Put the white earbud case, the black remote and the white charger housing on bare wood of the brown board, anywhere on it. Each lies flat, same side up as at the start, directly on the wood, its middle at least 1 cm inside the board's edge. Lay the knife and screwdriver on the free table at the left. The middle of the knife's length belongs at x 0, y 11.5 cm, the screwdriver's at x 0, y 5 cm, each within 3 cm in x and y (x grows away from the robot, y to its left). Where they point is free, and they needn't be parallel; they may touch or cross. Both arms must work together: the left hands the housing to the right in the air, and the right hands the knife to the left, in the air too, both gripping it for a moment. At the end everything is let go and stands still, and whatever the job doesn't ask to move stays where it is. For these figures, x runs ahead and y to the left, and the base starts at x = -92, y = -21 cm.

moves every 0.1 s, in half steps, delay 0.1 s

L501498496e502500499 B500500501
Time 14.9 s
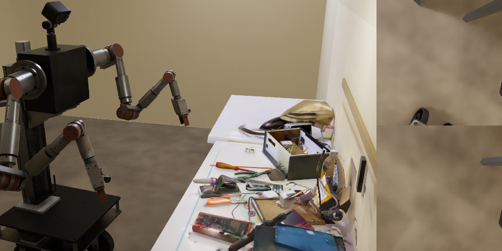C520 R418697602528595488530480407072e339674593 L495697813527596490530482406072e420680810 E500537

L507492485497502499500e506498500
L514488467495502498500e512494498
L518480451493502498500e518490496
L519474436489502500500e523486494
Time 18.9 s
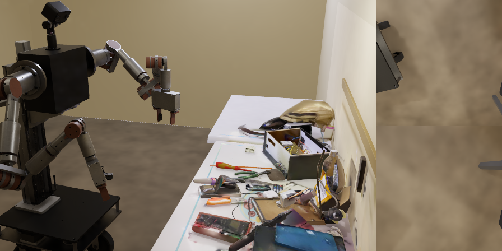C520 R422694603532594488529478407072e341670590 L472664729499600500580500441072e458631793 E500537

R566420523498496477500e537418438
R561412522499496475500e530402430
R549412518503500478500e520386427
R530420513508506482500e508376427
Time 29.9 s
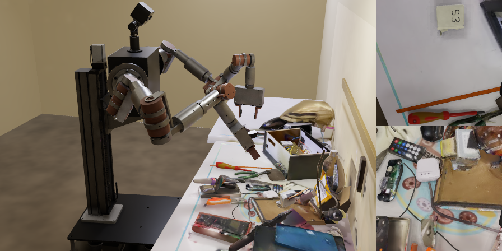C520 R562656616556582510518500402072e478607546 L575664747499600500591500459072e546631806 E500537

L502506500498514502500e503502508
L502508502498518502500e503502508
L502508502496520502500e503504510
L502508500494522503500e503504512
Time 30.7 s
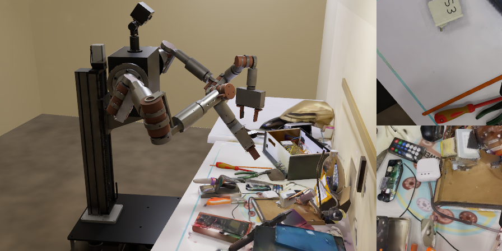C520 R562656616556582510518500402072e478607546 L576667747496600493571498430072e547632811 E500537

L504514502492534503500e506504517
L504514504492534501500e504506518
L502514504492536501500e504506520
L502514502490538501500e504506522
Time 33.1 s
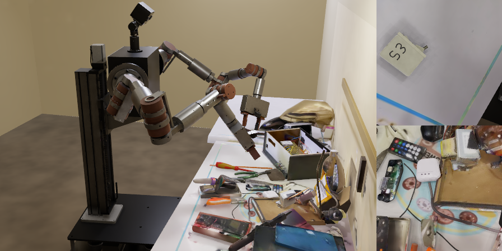C520 R563656616556582510518500402072e478607546 L579679750477587456413462470072e551637841 E500537

L505504508484530486500e498502522
L505502506484528486500e499502524
L505502506484526486500e499502524
L505502508484526484500e498502522
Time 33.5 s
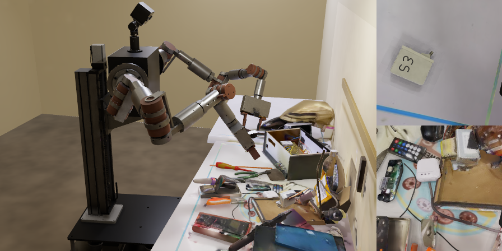C520 R563656616556582510518500402072e478607546 L580680751476583450404471499072e551637846 E500537

L505502508484524486500e498502522
L505502506487522487500e498500518
L505500506489520487500e498500516
L505500506489518487500e498500516
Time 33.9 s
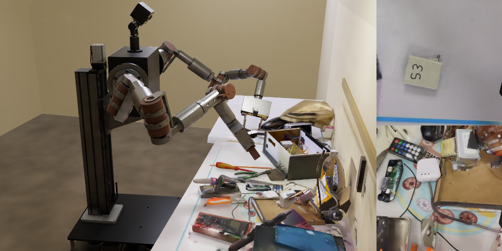C520 R563656616556582510518500402072e478607546 L581680752475580445403482517072e551637850 E500537

L505500506489516487500e498500516
L503502506491514489500e498502514
L502502504493512491500e499500510
L502500504493510491500e499500508
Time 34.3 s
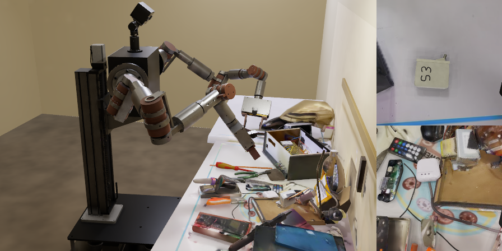C520 R563656616556582510518500402072e478607546 L582680753476578442405493530072e550637853 E500537

L502500504493508493500e499500508
L502500502495508494500e500500504
L502500502498506496500e500498502
Le500500502
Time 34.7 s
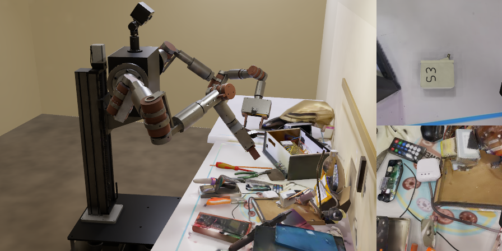C520 R563656616556582510518500402072e478607546 L582680753476576440407499537072e550637855 E500537

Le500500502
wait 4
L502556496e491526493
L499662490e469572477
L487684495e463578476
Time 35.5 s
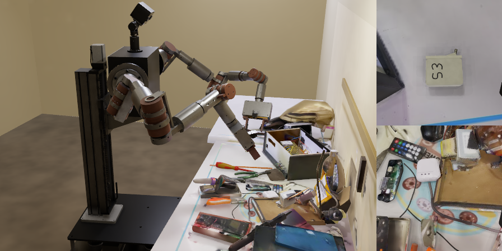C520 R563656616556582510518500402072e478607546 L584690753477576440407501536072e549640854 E500537

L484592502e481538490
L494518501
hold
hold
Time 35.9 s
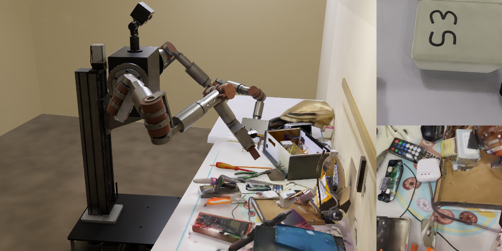C520 R563656616556582510518500402072e478607546 L582708754476577441407500537072e545649852 E500537

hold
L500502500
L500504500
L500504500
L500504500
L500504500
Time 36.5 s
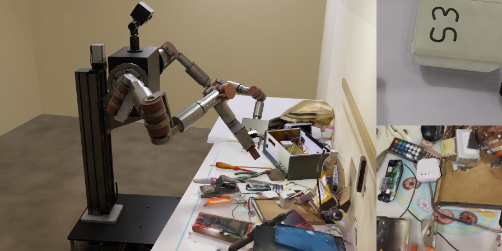C520 R563656616556582510518500402072e478607546 L582708753476577441407499537072e545649852 E500537

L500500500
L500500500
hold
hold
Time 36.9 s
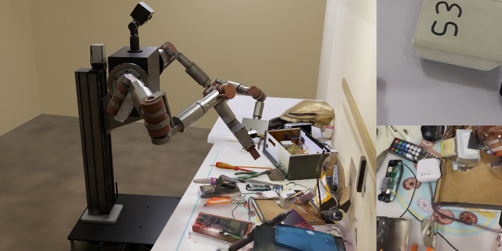C520 R563656616556582510518500402072e478607546 L582708753476577440407500537072e545649851 E500537

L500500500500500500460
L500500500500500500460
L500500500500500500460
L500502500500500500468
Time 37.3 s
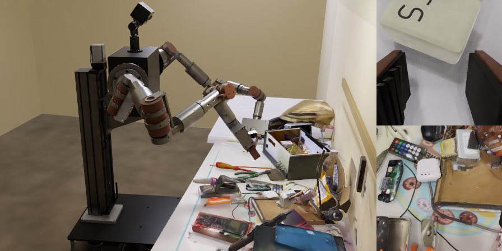C520 R563656616556582510518500402072e478607546 L582708753476577440407500537024e545649851 E500537

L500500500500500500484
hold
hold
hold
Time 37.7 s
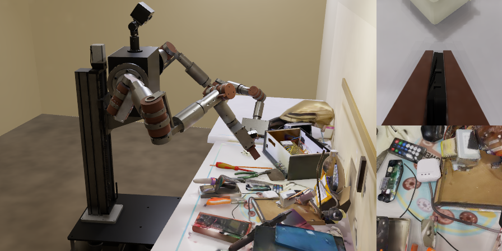C520 R563656616556582510518500402072e478607546 L582708753476577440407500537000e545649852 E500537

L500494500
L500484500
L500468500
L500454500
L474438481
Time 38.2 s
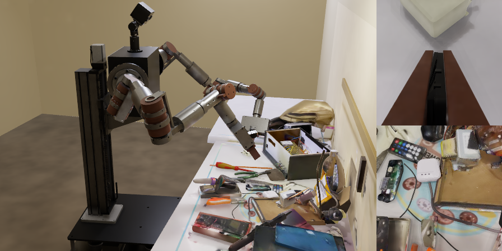C520 R563656616556582510518500402072e478607546 L581704752476576440407500537000e546648852 E500537

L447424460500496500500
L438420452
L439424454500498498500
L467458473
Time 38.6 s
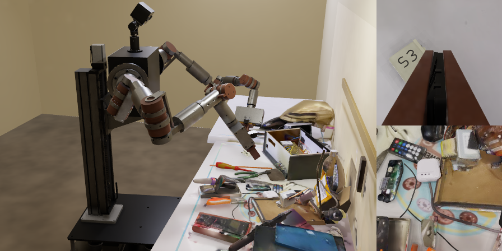C520 R563656616556582510518500402072e478607546 L569685743478576439406500534000e547644853 E500537

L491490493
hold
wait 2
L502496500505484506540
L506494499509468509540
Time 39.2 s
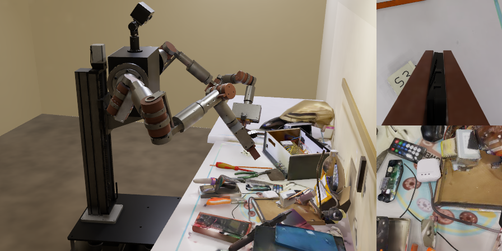C520 R563656616556582510518500402072e478607546 L568683742480577440404498529016e548643853 E500537

L506494499509466509540
L504494500509466509532
L504494500511466509519
L506494499511466509500
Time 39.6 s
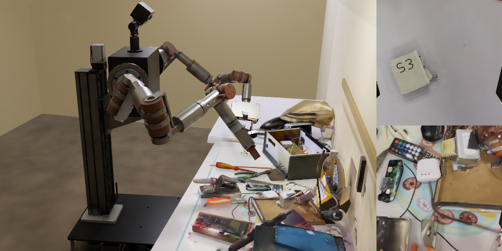C520 R563656616556582510518500402072e478607546 L570682742489580441401490505070e548643854 E500537

L504494498509468509500e494516481
L506494497509466509500e493518475
L503492494509466509500
L504492498509468509500
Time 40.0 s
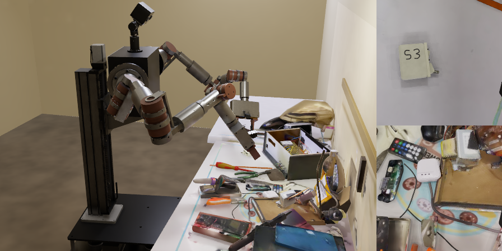C520 R563656616556582510518500402072e478607546 L571681742499585447405482474072e547645850 E500537

L502496498505482506500
Le497508492
hold
hold
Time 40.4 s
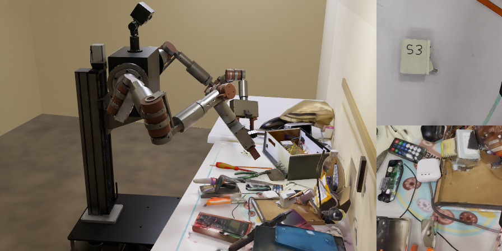C520 R563656616556582510518500402072e478607546 L572680742502586448408481465072e548645848 E500537

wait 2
L502502500500498502500e500500498
L506506499502492504500e501498492
L510512497507484507500e502498484
L511516493507478513500e503496473
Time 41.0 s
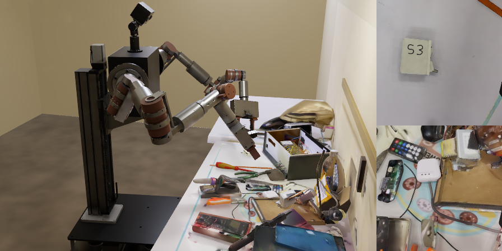C520 R563656616556582510518500402072e478607547 L573682742502587451411479459072e547645846 E500537

L515520490510472517500e503496470
L517524492512464517500e504494463
L517526490514460519500e504492459
L515528492516456520500e503490453
